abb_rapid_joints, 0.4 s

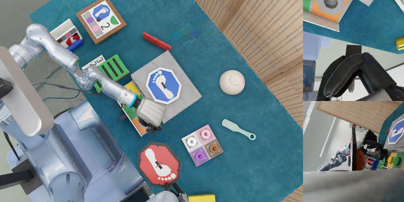R joints 77 -70 -96 -83 -98 102 -205, 273 -283 269, 30 95 8, 33 -3 -94, 5, tips -17 93 108, -39 100 139, -39 76 93, -50 75 74, -64 75 60. L joints -53 -96 -46 -93 -19 9 125, 343 -94 173, -43 -43 -80, 55 -82 15, 27, tips 11 94 121, 34 114 148, 30 71 85, 43 79 70, 57 75 56. Camera 304 -154 1217, 10 14 -99, 82 -58 0
T_ROB_R: MoveAbsJ [77.4,-69.6,-96.3,-82.7,-97.7,102.2,-205.0], vmax, fine, tool0;
T_ROB_R: g_MoveTo 5.4;
T_ROB_R: Set_thumb [-17.5,93.2,108.3];
T_ROB_R: Set_index [-39.0,99.9,139.2];
T_ROB_R: Set_middle [-39.1,75.9,92.7];
T_ROB_R: Set_ring [-50.3,75.3,73.7];
T_ROB_R: Set_little [-64.1,75.0,59.5];
T_ROB_L: MoveAbsJ [-53.1,-96.3,-46.3,-93.0,-18.9,8.5,125.2], vmax, fine, tool0;
T_ROB_L: g_MoveTo 27.3;
T_ROB_L: Set_thumb [11.0,94.2,120.5];
T_ROB_L: Set_index [33.8,114.0,148.2];
T_ROB_L: Set_middle [29.6,71.4,85.3];
T_ROB_L: Set_ring [42.5,78.6,69.8];
T_ROB_L: Set_little [56.5,74.9,56.3];

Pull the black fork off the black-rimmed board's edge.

T_ROB_R: MoveAbsJ [77.5,-69.3,-96.3,-82.9,-97.6,102.5,-205.1], vmax, fine, tool0;
T_ROB_R: g_MoveTo 0.0;
T_ROB_R: Set_thumb [-17.8,93.0,109.1];
T_ROB_R: Set_index [-39.2,100.6,139.6];
T_ROB_L: MoveAbsJ [-70.1,-103.7,-28.1,-69.5,-23.1,-13.1,120.6], vmax, fine, tool0;
T_ROB_L: g_MoveTo 8.1;
T_ROB_L: Set_thumb [11.2,93.8,121.3];
T_ROB_L: Set_index [33.9,114.5,148.4];
